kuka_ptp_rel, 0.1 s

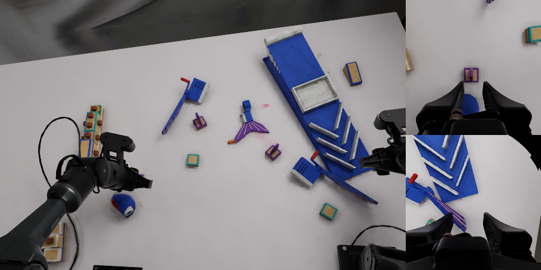R joints -18 67 -42 1 59 -17, 203 -356 140, 16 -3 -99, -1 -100 3, 48. L joints -3 85 -37 -5 33 13, 258 245 73, 24 -9 -97, -34 -94 1, 29. Camera -4 -1 843, 42 6 -91, -8 -99 -10

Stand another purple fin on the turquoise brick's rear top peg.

R: GRIP(47.6)
L: PTP_REL {A1 0.03, A2 0.06, A3 0.01, A4 0.00, A5 -0.07, A6 0.03}
L: GRIP(28.1)
